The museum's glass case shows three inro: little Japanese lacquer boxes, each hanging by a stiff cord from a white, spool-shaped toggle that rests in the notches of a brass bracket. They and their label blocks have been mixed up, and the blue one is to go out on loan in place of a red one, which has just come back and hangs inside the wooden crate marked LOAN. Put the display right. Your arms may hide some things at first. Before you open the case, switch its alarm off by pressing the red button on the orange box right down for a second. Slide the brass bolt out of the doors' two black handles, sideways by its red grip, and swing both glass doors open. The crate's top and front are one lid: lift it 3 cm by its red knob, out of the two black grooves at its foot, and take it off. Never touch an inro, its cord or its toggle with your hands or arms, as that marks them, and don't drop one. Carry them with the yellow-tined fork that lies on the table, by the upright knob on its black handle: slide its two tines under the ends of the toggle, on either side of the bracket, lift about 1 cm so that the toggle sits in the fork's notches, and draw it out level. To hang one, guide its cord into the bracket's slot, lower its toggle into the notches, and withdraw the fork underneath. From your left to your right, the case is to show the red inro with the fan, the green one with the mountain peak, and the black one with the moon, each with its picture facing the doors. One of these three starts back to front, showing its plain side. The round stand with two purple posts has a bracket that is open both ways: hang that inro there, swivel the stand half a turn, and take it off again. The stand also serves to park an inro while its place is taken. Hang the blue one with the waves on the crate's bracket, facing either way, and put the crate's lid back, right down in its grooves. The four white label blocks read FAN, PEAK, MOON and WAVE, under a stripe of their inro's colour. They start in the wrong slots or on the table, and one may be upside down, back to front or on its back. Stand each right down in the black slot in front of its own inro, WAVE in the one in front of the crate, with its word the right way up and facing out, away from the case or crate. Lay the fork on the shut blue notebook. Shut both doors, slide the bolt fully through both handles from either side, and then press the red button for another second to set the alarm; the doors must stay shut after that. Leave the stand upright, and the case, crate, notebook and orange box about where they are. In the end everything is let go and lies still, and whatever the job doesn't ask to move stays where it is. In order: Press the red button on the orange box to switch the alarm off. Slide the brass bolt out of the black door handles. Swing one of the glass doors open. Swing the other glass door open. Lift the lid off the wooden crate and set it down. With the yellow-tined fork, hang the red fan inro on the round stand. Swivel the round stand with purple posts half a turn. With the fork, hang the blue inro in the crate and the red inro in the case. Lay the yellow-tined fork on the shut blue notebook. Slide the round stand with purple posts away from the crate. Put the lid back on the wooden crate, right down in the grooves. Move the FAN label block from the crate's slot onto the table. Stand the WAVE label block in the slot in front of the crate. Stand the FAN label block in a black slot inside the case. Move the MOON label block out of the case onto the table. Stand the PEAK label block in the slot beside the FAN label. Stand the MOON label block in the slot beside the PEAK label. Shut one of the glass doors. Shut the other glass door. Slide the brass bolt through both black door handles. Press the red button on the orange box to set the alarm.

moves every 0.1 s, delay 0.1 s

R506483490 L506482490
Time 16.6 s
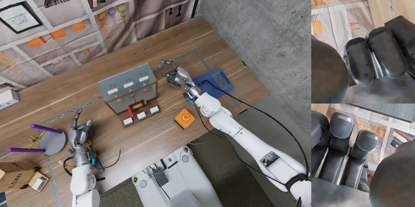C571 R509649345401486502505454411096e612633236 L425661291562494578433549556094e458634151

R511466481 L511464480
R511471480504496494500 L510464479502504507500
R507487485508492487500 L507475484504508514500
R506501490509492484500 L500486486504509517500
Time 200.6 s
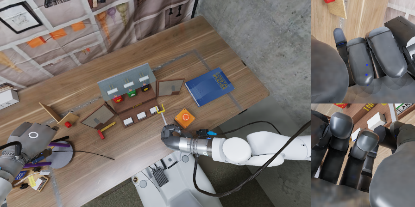C571 R517658280473547584594496533020e645596246 L408629261443582498497500600041e426594146

R529495512501512500490
R530495513500513500490e512479491
R528495513500512500490e510483491
R527496514501513501490
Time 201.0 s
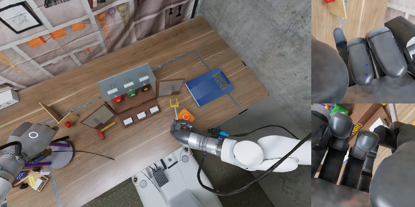C571 R529657285489547587599496515020e650586244 L408629261443582498497500600041e426594146

R530497517501514501490
R528499515500513500490
R528500518500513500490e509507483
R528500522500514501490e509518479
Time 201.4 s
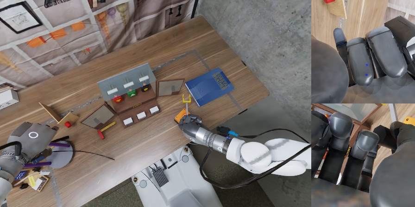C571 R540657291504547588600496497020e652582240 L408629261443582498497500600041e426594146

R528501522500514501490
R527501524501514500490
R527502525501513500490e503526482
R526502527501513501490e502533479
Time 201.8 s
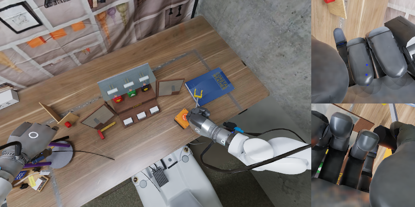C571 R551658299521547586598495479020e655588234 L408629261443582498497500600041e426594146

R525503529500514502490
R523502532501514501490
R524504532501514501490
R514502521501508501490e495518495
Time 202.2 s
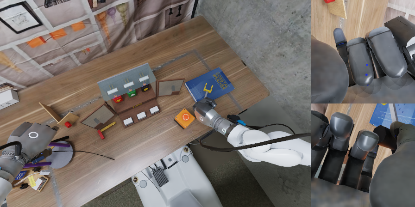C571 R561660310536546581592495462020e654597230 L408629261443582498497500600041e426594146

R512502522500508501490e493520496
R515504527500510501490
R520504535501512501490
R512503522501507501490
